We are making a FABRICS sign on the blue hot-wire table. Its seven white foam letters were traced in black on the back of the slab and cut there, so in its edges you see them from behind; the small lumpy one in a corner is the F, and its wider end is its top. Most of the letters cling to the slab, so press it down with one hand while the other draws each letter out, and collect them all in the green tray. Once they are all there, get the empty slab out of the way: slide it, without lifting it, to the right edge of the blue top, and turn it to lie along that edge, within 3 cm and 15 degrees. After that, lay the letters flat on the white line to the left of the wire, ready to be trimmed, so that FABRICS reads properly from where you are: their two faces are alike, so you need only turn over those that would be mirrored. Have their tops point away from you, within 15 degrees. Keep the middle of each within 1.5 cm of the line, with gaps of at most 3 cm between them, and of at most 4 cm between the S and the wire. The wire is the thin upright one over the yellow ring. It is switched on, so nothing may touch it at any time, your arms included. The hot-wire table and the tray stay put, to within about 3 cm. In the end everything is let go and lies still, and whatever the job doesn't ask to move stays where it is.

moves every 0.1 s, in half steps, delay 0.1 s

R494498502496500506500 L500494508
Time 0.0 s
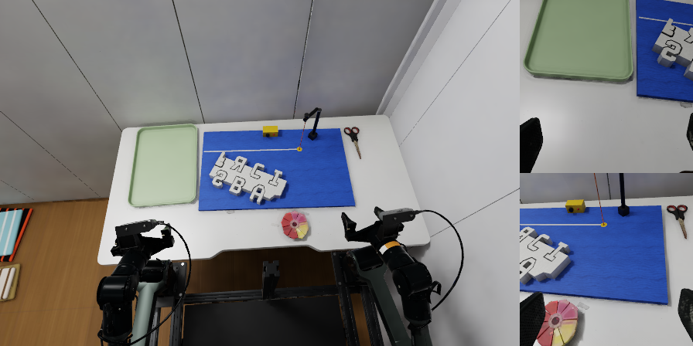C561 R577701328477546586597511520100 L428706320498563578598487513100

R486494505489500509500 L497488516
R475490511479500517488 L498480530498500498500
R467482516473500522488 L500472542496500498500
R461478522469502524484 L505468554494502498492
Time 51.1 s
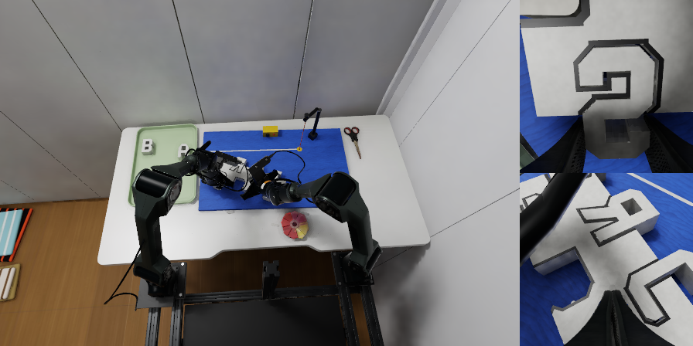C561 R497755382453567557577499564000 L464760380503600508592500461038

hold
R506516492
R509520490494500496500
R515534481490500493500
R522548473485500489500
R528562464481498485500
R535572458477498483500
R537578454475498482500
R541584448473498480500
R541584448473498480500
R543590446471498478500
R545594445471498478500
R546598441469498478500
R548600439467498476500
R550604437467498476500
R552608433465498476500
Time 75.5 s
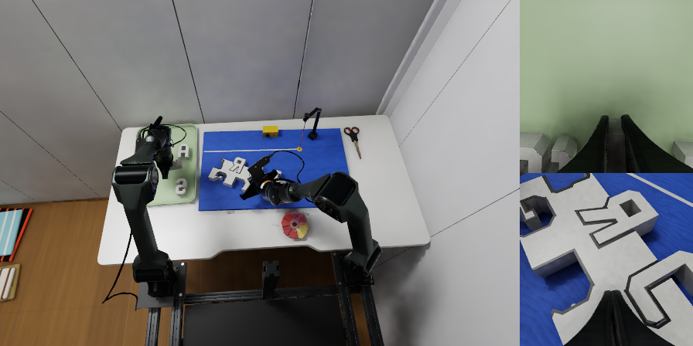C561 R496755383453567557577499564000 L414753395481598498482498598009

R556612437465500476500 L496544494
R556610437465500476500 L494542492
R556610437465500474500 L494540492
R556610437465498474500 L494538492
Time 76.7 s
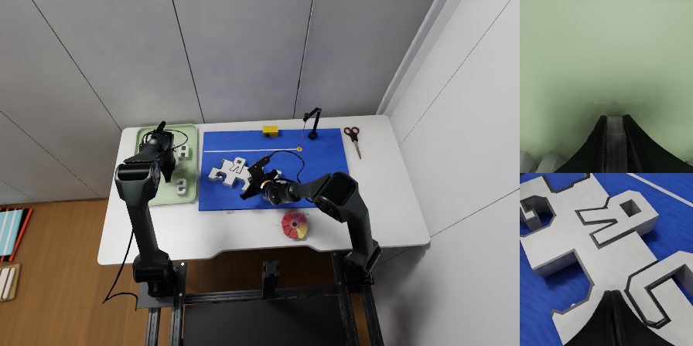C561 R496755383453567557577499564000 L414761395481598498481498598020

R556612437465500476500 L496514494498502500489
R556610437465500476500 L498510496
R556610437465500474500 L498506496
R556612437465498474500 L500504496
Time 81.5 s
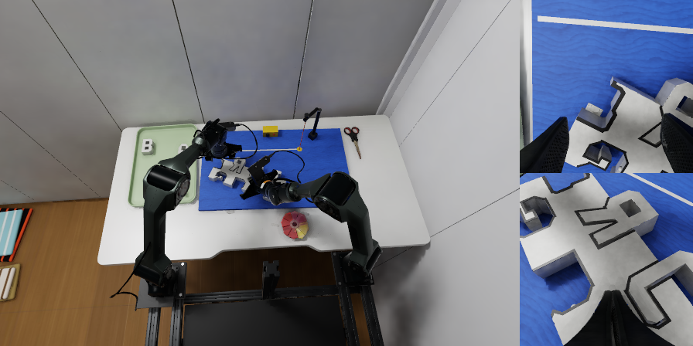C561 R496755383453567557577500564000 L471745404497598520600501506063

R556612437467498474500 L554506505502534498500
R556610437467500474500 L552506505502532498500
R556610437467498474500 L550506505500532498500
R556610437467498474500 L546506503500532498500
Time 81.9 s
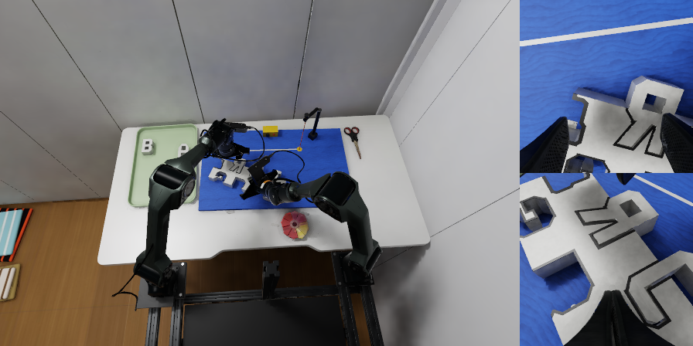C561 R496755383453567557577499564000 L478746405501598520599501488063

R556610437465498474500 L540506500500530498500
R556612437465500474500 L534506500500526498500
R556612437465500474500 L532506500500524498500
R556610437467498474500 L528506498500518498500
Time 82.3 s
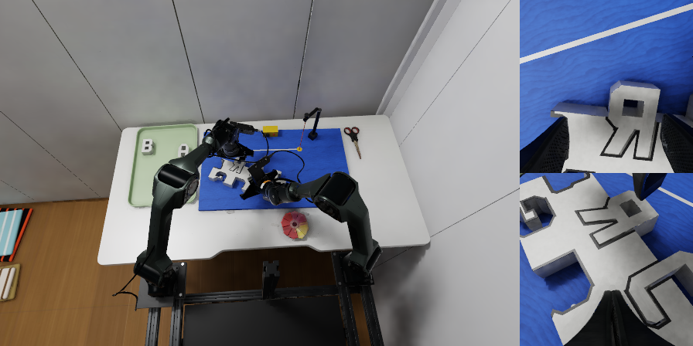C561 R496755383453567557577499564000 L482747406504598520596501473063

R556610437465498474500 L528506498500520500500
R556610437465500474500 L528506498500522500500
R556612437465500474500 L526506500500522498500
R556612437465498474500 L522504497500516498500
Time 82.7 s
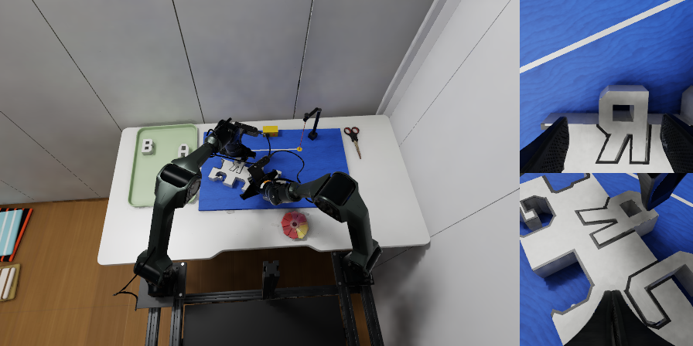C561 R496755383453567557577499564000 L485748406506598519593502463063

R556610437465498476500 L516502497500508498500
R556612437465500476500 L514502499
R556612437465500476500 L512500499
R556610437465498474500 L512500497
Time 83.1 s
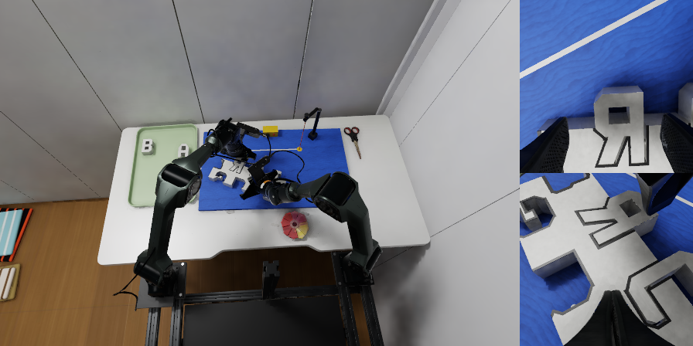C561 R496755383453567557577499564000 L485748406507598518592501460063

R556610437465498474500 L510500497
R556612437465498474500 L508500498
R556612437465498474500 L504500500
R556610437465500474500
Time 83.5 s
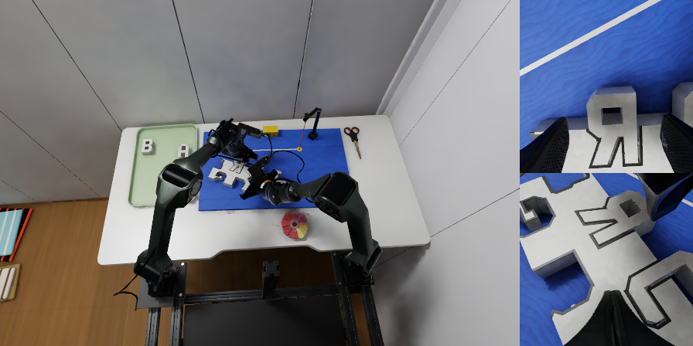C561 R496755383453567557577499564000 L487748405507598518591501459063

R556610437465500474500
R556610437467498474500
R556610437465498476500
R556610437465498476500
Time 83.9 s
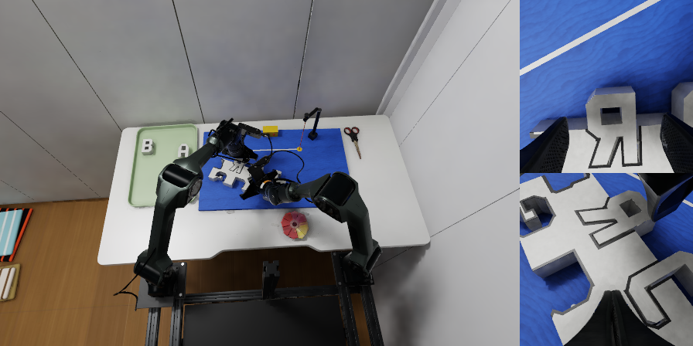C561 R496755383453567557577499564000 L487748405507598518591501459063

R556610437465500474500 L500514506502496498500
R556612437467498474500 L500526508502494498500
R556612437467498474500 L500536508500494500500
R556610437465500476500 L496540502
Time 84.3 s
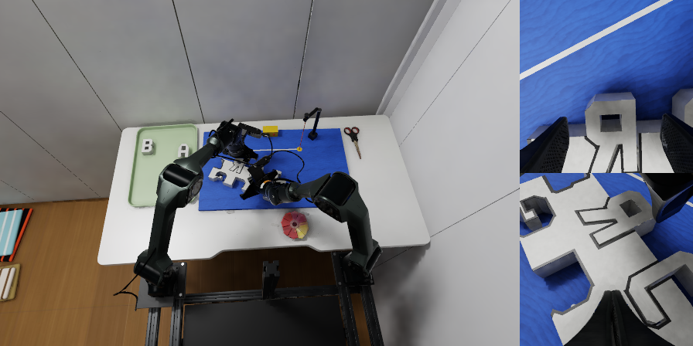C561 R496755383453567557577499564000 L487751407508598519592500461063

R556610437465500474500 L494536500
R556610437465500474500 L494528502
R556612437467498474500 L494524502
R556612437465498474500 L494518502
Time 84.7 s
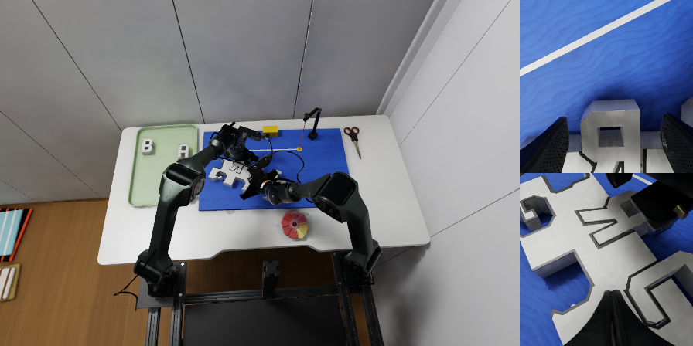C561 R496755383453567557577499564000 L487756407508598519592500461063

R556610437465498476500 L494518500
R556610437465498476500 L492520500
R556612437465500474500 L492522500
R556612437465500474500 L492518500
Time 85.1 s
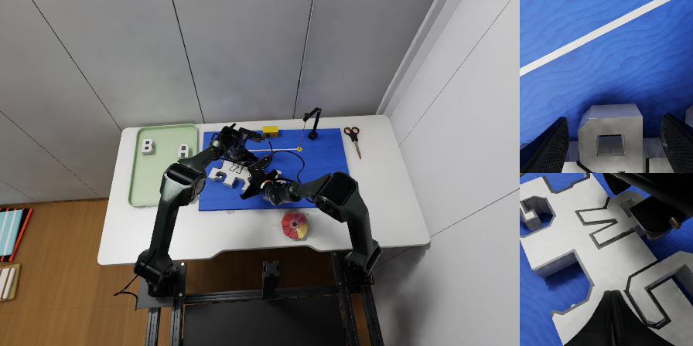C561 R496755383453567557577499564000 L488758407508598519592500461063

R556610437467498474500 L492512500
R556610437465498474500 L492506500500498502493
R556610437465500474500 L492504500500498502493
R556610437465500474500 L492504500500498500495
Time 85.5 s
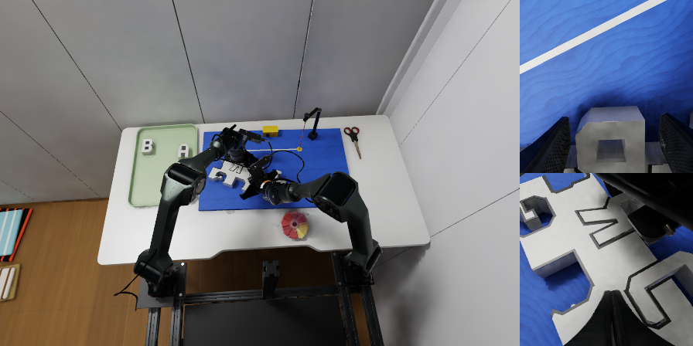C561 R496755383453567557577499564000 L487759406508598518592500462057

R556610437465498476500 L494502500
R556612437465498476500
R556612437465500476500
R556610437465500474500 L498498500500500500483
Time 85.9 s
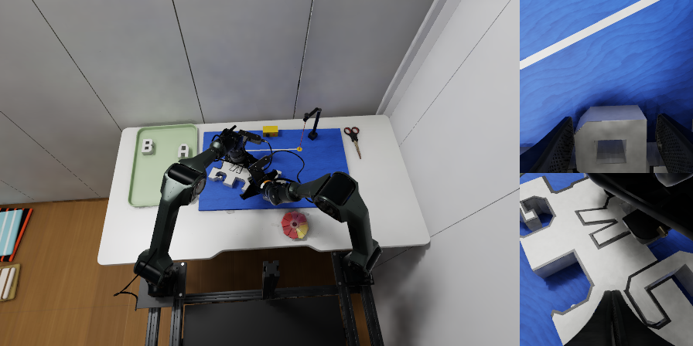C561 R496755383453567557577500564000 L487760406508598519592500462056

R556610437467500474500 L498498500500500500483
R556610437467498474500 L500498500500500500474
R556610437465498474500 L502498498500500500480
R556612437465498474500 L502498498500500500481
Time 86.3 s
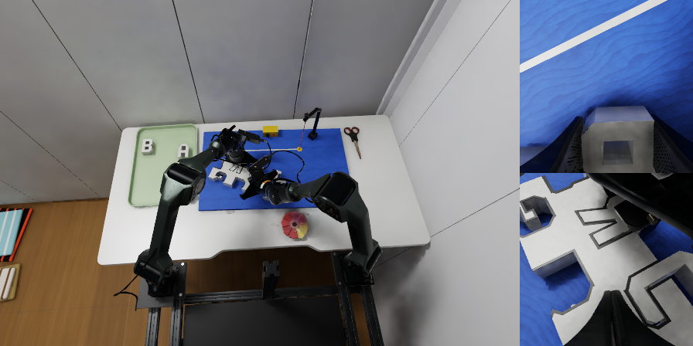C561 R496755383453567557577499564000 L486760407507598519593500462042

R556612437465500474500 L502498498500500500481
R556610437465498474500
R556610437465498474500
R556612437465498476500
R556612437465498476500
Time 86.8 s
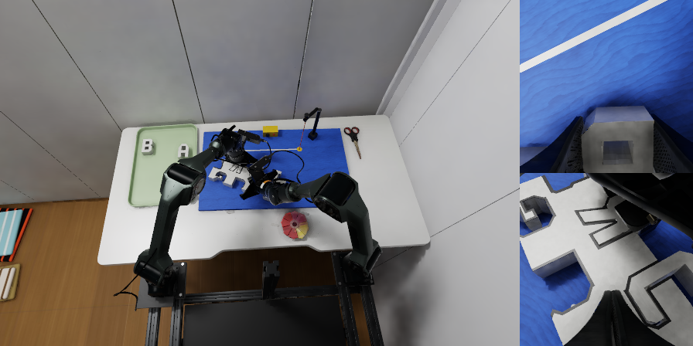C561 R496755383453567557577499564000 L486760407507598519593500462042

R556610437465500476500
R556610437465500474500
R556612437467500474500
R556612437467498474500 L504492502
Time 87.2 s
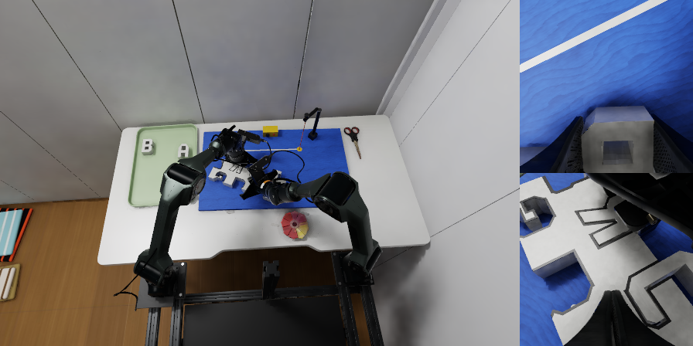C561 R496755383453567557577499564000 L486760407507598519593500462042

R556610437465498474500 L508484506
R556610437465498474500 L508472506
R556612437465500474500 L509458511
R556612437465500474500 L509448511
